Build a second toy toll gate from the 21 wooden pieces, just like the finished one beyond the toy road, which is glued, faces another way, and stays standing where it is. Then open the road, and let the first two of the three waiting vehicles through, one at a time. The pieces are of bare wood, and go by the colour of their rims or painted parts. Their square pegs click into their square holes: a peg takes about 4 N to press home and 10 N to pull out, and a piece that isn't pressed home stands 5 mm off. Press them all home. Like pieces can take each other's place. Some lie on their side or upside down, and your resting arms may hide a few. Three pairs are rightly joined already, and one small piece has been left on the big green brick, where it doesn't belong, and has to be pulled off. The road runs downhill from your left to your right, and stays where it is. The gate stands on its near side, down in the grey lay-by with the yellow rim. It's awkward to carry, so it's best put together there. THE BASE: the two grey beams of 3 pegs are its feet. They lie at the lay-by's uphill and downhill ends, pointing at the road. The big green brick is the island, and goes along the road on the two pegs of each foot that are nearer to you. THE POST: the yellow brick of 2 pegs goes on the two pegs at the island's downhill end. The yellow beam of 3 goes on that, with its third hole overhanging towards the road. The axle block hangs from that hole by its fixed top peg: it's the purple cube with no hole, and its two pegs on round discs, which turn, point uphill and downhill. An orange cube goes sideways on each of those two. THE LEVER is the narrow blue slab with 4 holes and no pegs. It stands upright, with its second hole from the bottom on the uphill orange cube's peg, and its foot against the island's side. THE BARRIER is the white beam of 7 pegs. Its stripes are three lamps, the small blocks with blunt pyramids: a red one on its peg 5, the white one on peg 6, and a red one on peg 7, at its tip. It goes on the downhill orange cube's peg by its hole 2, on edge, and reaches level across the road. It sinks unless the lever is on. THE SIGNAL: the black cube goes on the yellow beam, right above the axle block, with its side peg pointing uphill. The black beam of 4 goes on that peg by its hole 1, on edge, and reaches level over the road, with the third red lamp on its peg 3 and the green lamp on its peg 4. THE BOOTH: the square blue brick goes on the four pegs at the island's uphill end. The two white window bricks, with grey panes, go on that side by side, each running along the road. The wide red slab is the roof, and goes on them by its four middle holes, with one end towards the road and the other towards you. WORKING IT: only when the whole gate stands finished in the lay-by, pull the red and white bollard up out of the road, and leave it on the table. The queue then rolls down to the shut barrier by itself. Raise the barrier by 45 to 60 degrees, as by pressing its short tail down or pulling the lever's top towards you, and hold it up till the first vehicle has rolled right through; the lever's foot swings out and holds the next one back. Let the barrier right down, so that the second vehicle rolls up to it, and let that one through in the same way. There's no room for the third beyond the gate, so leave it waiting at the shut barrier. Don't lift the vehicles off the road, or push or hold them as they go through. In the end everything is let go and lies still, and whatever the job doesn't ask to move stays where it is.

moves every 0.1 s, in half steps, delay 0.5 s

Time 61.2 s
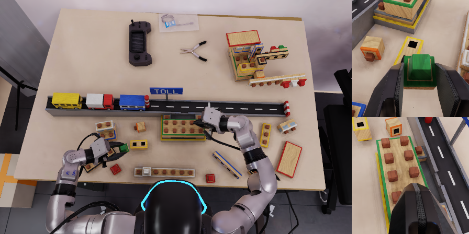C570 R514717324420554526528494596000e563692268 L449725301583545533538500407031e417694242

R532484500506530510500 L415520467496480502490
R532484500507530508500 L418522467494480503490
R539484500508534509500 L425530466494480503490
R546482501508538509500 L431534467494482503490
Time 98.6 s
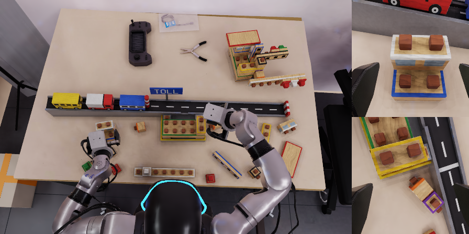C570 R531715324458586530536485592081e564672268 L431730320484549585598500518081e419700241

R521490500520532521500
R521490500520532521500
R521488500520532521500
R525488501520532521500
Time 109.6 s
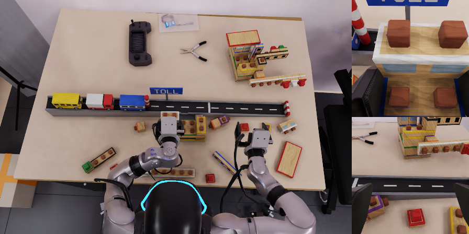C570 R561709323503526596600499497081e575673244 L492720328500551586600501500063e452710275

L499506497
L498504499
hold
hold
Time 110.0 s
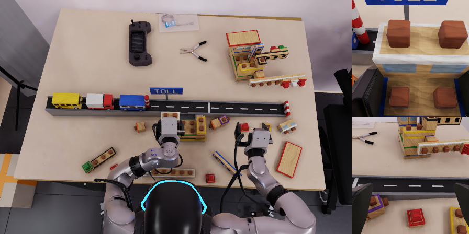C570 R561709323503526596600499497081e575673244 L493720328500551586600501499063e452710275

L498502499
L498504499
L500506500
L500508500
L502510501
L502510501
L500514500
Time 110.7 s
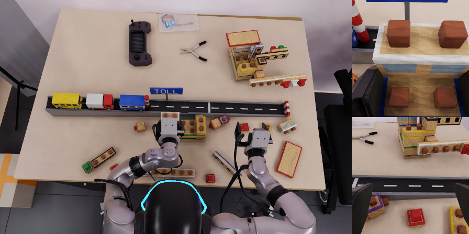C570 R561709323503526596600499497081e575673244 L492721328500551586600501500063e452710275

L500512500
L500508500e506512490
L500506500e507510492
L497506501
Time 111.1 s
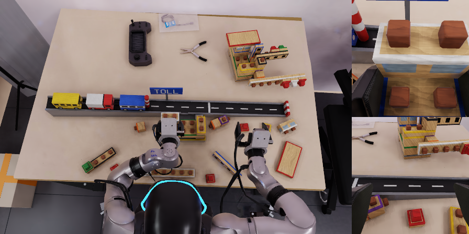C570 R561709323503526596600499497081e575673244 L493722328500551586600500500063e452711274

L500506500
L498506499
L500506500
L501506498
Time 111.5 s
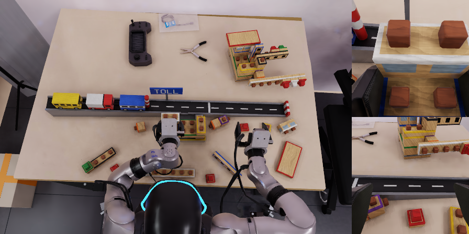C570 R561709323503526596600499497081e575673244 L493723328500550586600500500063e452712274

L500506500
L499518495496502502490
L496530491491502504490
L497530489491502504490
L496538486489502507490
L495542485486502508490
L495546485486502508490
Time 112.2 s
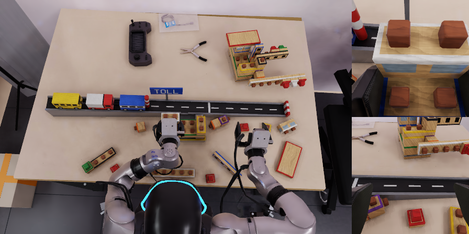C570 R561709323503526596600499497081e575673244 L493723329500550587600500500063e453712273

L493548484483502509490
L492552482483504509490e505518480
L493556480481504510490e506520478
L490558481481502512490
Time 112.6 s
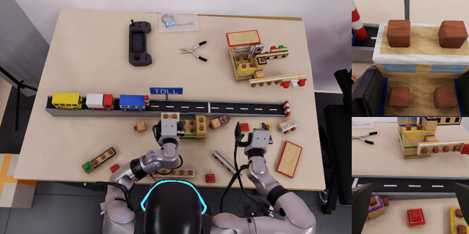C570 R561709323503526596600499497081e575673244 L493723329500550587600499500063e453713273

L491552479481504512490
L490550481482502511490
L493550480483502509490
L493550480483502509490
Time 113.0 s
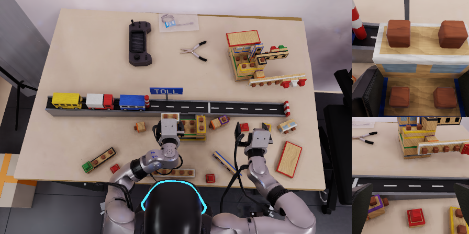C570 R561709323503526596600499497081e575673244 L493724329500550586600499500063e453713272

L493550480483502509490
L493550480483502509490
L491550479482504511490
L491550479482504511490
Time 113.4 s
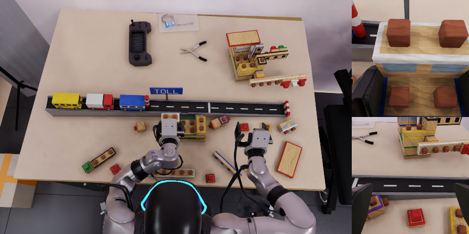C570 R561709323503526596600499497081e575673244 L493724329500551586600500500063e454714272

L495534485489502507490
L498520492494502503490
L499504497499500502490
L502494501503500499490
L500498500501500498519
L500500500500500500519
L501500498500500500517
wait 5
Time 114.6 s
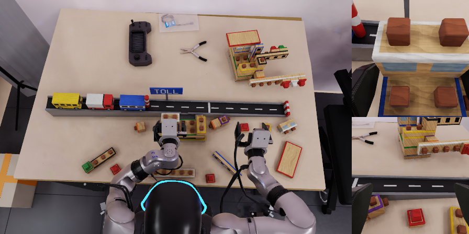C570 R561709323503526596600499497081e575673244 L493724329500551586600500500081e454714272

hold
hold
hold
L497474477500504500500
L494450455500508500500
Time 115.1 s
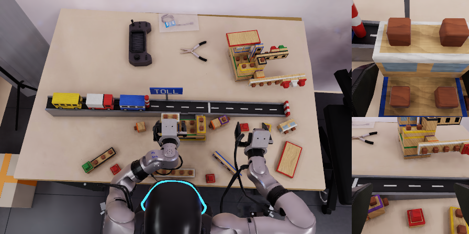C570 R561709323503526596600499497081e575673244 L493724328500550586600500500081e453714271

L483444442498524499500
L465450445499536502500e442492488
L457464455499544502500e415482479
L459472463500546500500
L458484469499548497467
L458490473498548496467
L452492475499548497480
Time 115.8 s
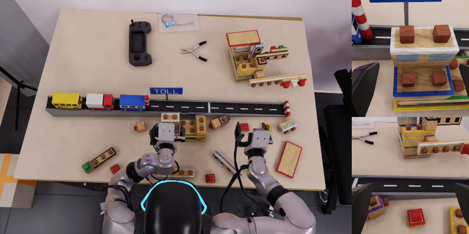C570 R561709323503526596600499497081e575673244 L489716321508550586599501490081e448713270

L448492475502546497500
L435494472504542498500
L429494471504542500500e449458408
L425492471506540501500e457450411
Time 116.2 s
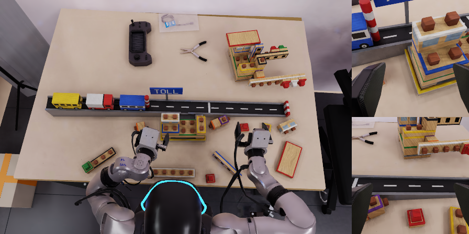C570 R561709323503526596600499497081e575673244 L480713315531551580593501463052e433709262

L425490473509538501500
L443488483510528499500
L439490481509524501500
L434496474506522501500
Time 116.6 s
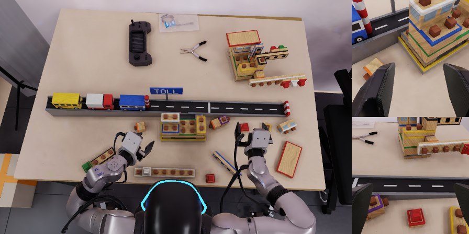C570 R561709323503526596600499497081e575673244 L470715308553553566579497439049e422704248

L421502469505520503500
L421500469505514503500
L419502468503506502500
L420504466
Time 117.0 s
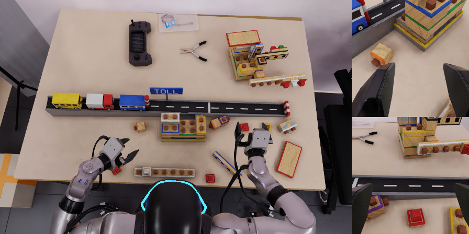C570 R561709323503526596600499497081e575673244 L460715303567550555565497424049e418698236

L436520459
L454536451
L469542450
L478528466
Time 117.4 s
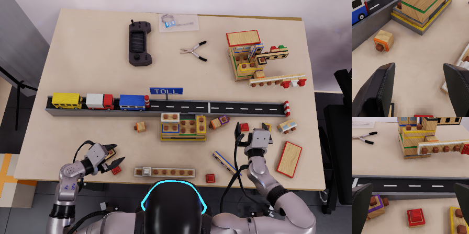C570 R561709323503526596600499497081e575673244 L447717296571550549557499418049e418697229

L486530480
L492534486
L494538487
L494532490
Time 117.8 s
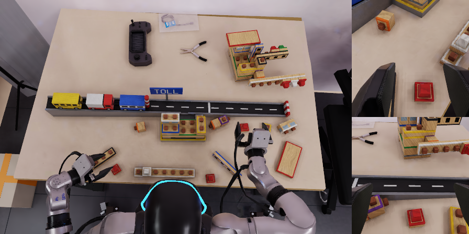C570 R561709323503526596600499497081e575673244 L439722288571549550558500418049e421698223

L493526492
L493522492e496494500
L495520493e496492500
L495516493
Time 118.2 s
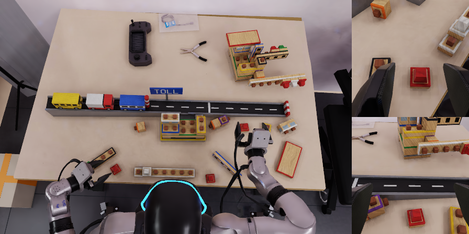C570 R561709323503526596600499497081e575673244 L438727286571549550558501418049e423700221

L494516494
L494514494
L494512494
L496506495
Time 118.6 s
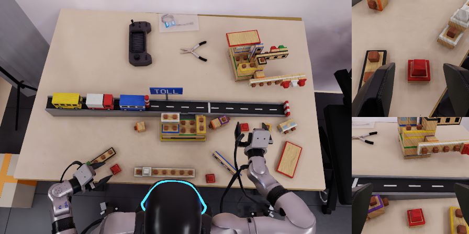C570 R561709323503526596600499497081e575673244 L438732285571550549556501417049e424702221

L495502497
L495500497
L495500497
L495500497
